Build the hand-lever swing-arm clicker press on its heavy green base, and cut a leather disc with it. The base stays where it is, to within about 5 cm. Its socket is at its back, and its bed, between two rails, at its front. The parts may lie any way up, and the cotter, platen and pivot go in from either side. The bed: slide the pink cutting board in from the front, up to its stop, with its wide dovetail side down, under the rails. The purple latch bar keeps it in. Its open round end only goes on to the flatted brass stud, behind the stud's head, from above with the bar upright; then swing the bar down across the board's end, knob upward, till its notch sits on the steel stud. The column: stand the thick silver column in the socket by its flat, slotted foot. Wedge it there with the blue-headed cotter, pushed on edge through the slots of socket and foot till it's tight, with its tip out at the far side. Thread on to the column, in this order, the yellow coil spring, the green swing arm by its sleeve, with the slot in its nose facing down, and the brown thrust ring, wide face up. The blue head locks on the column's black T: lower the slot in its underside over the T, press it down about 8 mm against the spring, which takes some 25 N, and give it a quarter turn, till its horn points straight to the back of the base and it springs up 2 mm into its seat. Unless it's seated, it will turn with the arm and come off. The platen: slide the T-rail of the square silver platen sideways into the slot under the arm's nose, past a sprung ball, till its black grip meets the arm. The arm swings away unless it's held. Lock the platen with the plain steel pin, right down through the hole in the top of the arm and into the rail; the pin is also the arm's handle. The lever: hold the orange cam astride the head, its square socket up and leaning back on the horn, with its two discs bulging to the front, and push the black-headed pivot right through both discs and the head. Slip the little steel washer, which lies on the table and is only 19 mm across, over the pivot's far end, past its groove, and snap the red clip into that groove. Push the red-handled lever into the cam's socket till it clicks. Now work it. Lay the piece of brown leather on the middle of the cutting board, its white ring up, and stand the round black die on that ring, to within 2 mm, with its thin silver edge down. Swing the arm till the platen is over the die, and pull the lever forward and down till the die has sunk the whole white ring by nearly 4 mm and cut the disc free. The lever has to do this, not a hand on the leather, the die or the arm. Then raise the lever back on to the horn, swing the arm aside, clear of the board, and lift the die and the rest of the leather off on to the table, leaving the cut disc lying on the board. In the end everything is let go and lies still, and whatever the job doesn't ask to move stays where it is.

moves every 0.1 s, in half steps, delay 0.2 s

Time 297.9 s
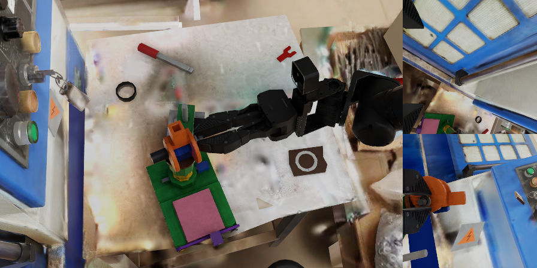C568 R499711331406500467468527591019e617656332 L448629233468584544581500559108e483596131

hold
R498500499
R497500498
R495500497
R495500497
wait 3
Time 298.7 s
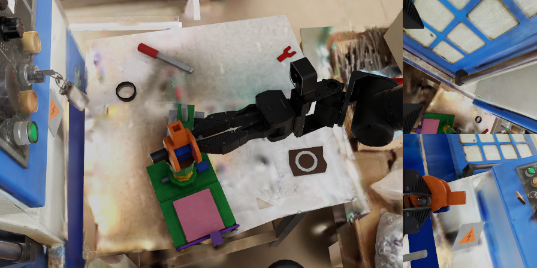C568 R499711331406500467468527591019e617657332 L448629233468584544581500559108e483596131

hold
R500498500500500500517
R500498500500500500517
R500500500500500500514
R500500500500500500506
hold
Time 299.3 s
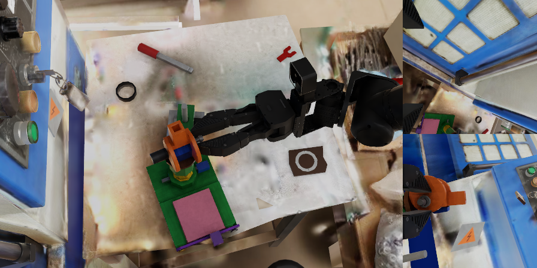C568 R499711331406500467468527591033e617657332 L448629233468584544581500559108e483596131

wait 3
R502500501
R504500500
R530500512501498498500
R558502524502498497500
R551504532
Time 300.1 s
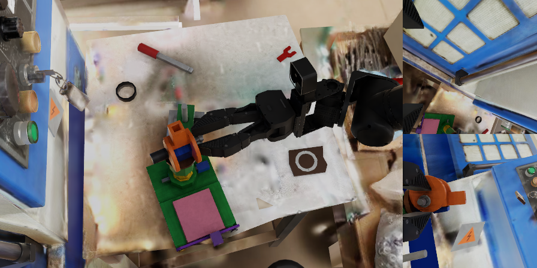C568 R501711331406500465466527590035e618656331 L448629233468584544581500559108e483596131

R539514539511498486500
R536526548519492474500
R534520566523492474500
R531518564523490474500
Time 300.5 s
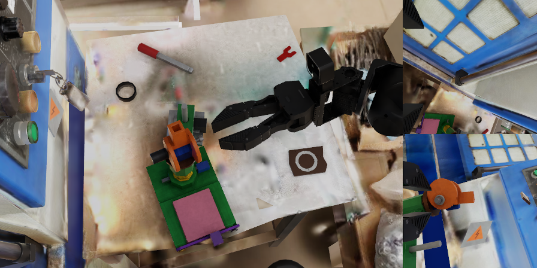C568 R511715338408513463467525591035e623653328 L448629233468584544581500559108e483596131

R532520562523490474500
R531518564523492474500
R532520562523492474500
R532518562523490474500
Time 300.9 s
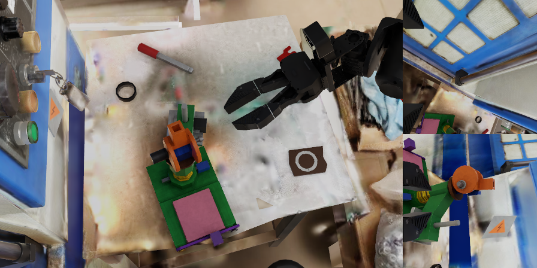C568 R517721349417537459463517591035e625650327 L448629233468584544581500559108e483596131

R533520561521490473500
R528518560521490473500
R529520559521490473500
R529520559523490474500
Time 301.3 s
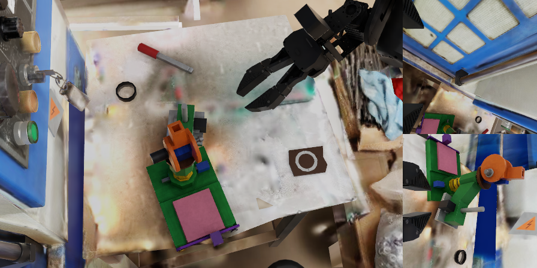C568 R525727360430560461459511590035e624649328 L448629233468584544581500559108e483596131

R529520559523490474500
R529520556521490473500
R529520556521490473500
R529522556521490473500
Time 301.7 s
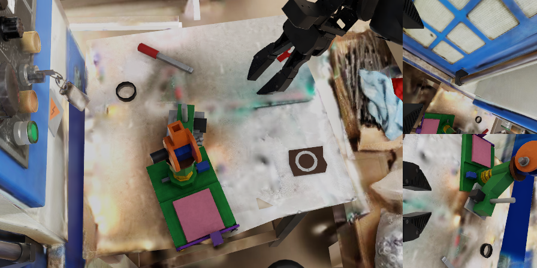C568 R532733372447579467453505588035e620648331 L448629233468584544581500559108e483596131

R530522557521490473500
R530522554519490474500
R532522555520490472500
R532524555521490473500e474514512
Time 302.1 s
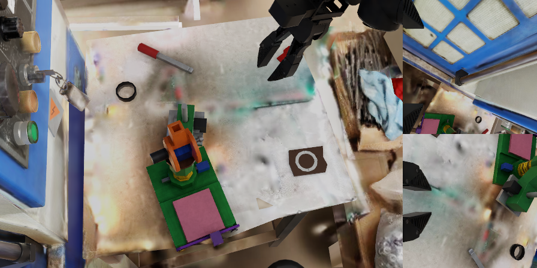C568 R539738383467592477447502585035e615648334 L448629233468584544581500559108e483596131

R529524549518492476500e478516510
R526524538514494478500
R521518530512494481500
R509508515505496492500
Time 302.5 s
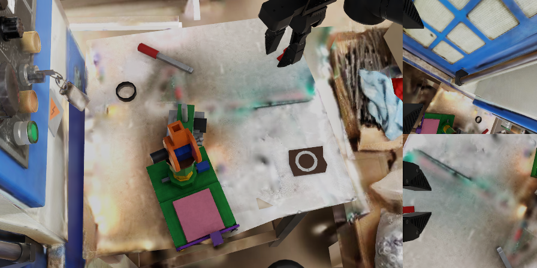C568 R545743394486598490442500581035e610650337 L448629233468584544581500559108e483596131

R510508514504498493500
R517512515506498490500
R516514512506498490500
R514512508504498490500
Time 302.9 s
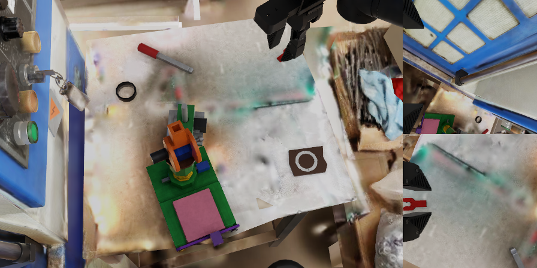C568 R547744398492600495440499580035e607650338 L448629233468584544581500559108e483596131

R512510507503498492500
R512510507503498492500
R514512508503498492500
R514510508504498493500
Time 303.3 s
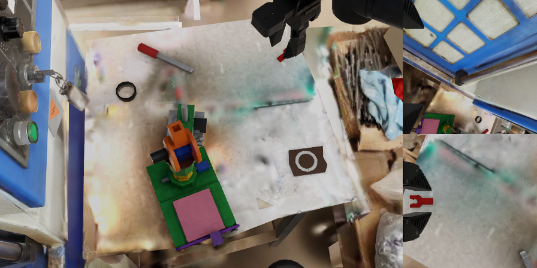C568 R548745401497600498438499579035e605651338 L448629233468584544581500559108e483596131

R512508503
R508506498
R507506497
R507506497
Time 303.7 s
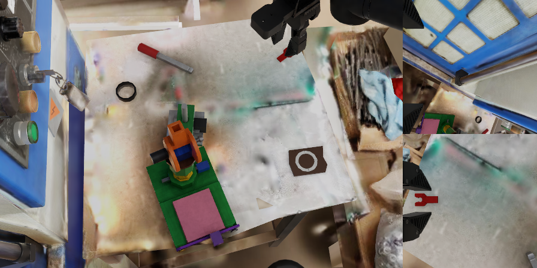C568 R549746402499600501437499578035e605651339 L448629233468584544581500559108e483596131

R507506497
R507506497
R506504499
hold
hold
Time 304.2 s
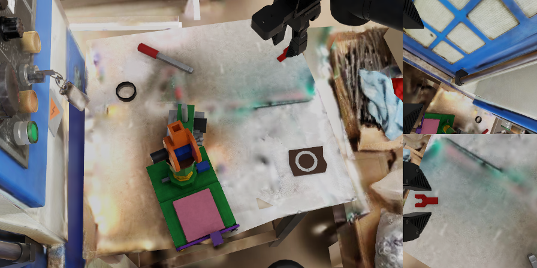C568 R550747402500600500437500578035e604651339 L448629233468584544581500559108e483596131

hold
R503520499498500499492
R502534501498500499492
R502538497498500499494
R502530497
R502524497
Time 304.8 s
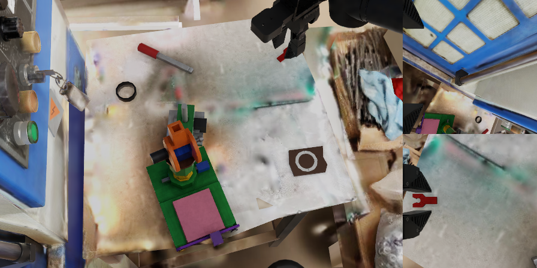C568 R550751402500600500438500578028e603652339 L448629233468584544581500559108e483596131

R500520496
R500512496
R499512497
R498514499
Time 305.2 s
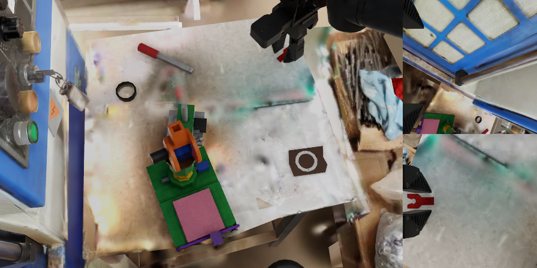C568 R550755402500600500438500578028e602654339 L448629233468584544581500559108e483596131

R499516497
R500512496
R500510496
R499508497
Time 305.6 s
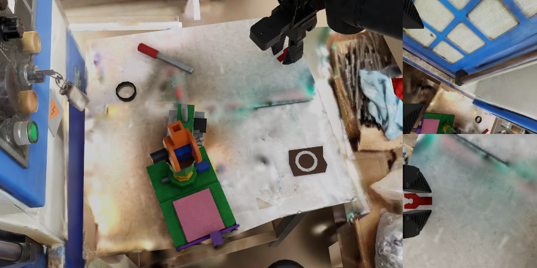C568 R550757402500600500438500578028e601654339 L448629233468584544581500559108e483596131

R499506497
R499504497
hold
hold
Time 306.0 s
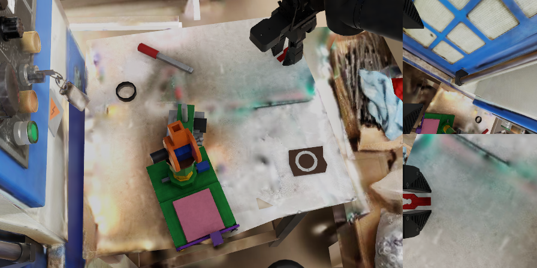C568 R550758402500600500438500578028e601655339 L448629233468584544581500559108e483596131

hold
R498502499500498500473
R498502499500498500473
R501500498500500500482
R502500497498500499489
R502500497498500499489
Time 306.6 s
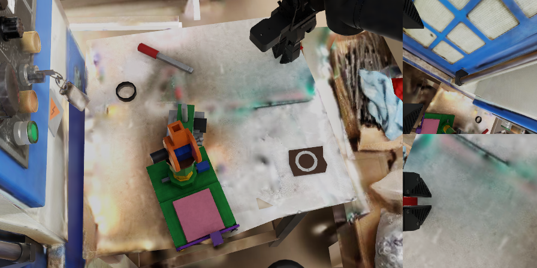C568 R550758402500600500437500578013e601655339 L448629233468584544581500559108e483596131

R501500498500500500488
hold
hold
hold
hold
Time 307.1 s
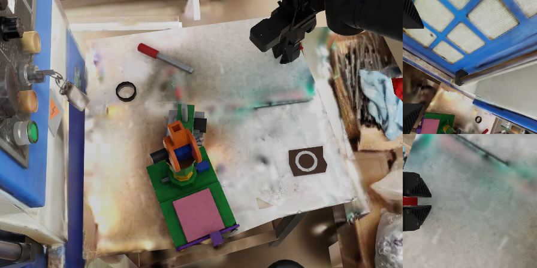C568 R550758402499600500437500578013e602654339 L448629233468584544581500559108e483596131

R500466496
R499432494497498501490
R473420476492492516490
R447426453488488530490
R444436439484486533490
R445438437483484532490
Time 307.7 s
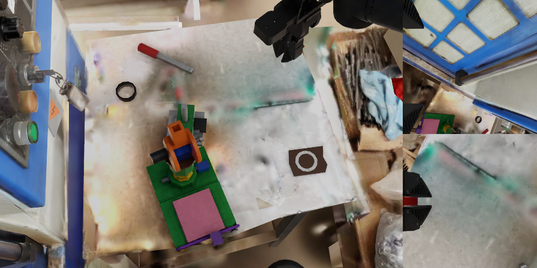C568 R547746394491599492433500575013e607651338 L448629233468584544581500559108e483596131

R447440438483486534490
R447440441483488534490
R450442440484490533490
R448440439485492535490
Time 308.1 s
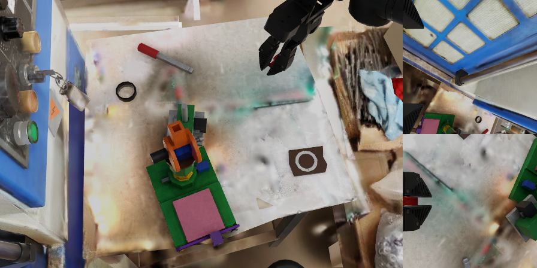C568 R536735380470592477427493568013e614649335 L448629233468584544581500559108e483596131

R452440441484496537490
R455444444485498535490
R457446445485502535490
R458448443483504534490
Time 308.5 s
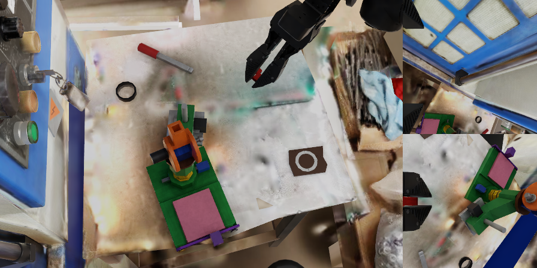C568 R525724366449578464427483566013e618648332 L448629233468584544581500559108e483596131

R464454444482504533490
R465456443480504532490
R468458445477506528490
R470458446476506527490
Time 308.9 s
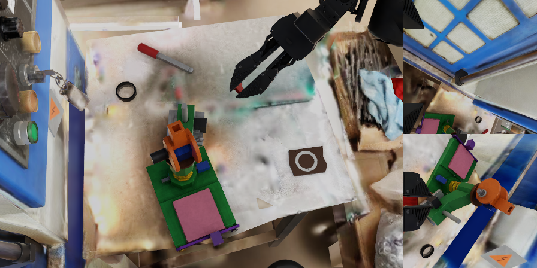C568 R516712355430557457436474572013e622648330 L448629233468584544581500559108e483596131

R471460449473506528490
R474464451472508525490
R473470452472508522490
R475472456473508521490
